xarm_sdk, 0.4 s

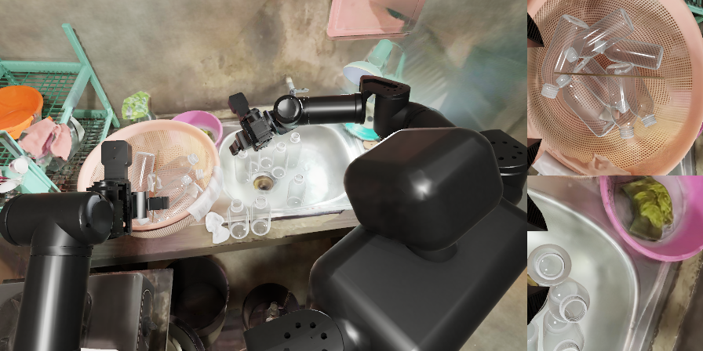R 615 -109 90, 47 -6 -88, -12 -99 0, 52. L 491 263 274, 46 -32 -83, -58 -82 -1, 80. Camera -4 316 972, 45 -38 -81, -63 -78 2
right.set_servo_cartesian([615.0, -109.1, 89.5, -180.0, -28.4, -6.8])
right.set_gripper_position(468)
left.set_servo_cartesian([490.9, 263.1, 273.8, -179.6, -33.7, -35.4])
left.set_gripper_position(723)

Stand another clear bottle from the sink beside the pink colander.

right.set_servo_cartesian([626.9, -115.2, 80.1, -180.3, -28.1, -8.4])
left.set_gripper_position(719)
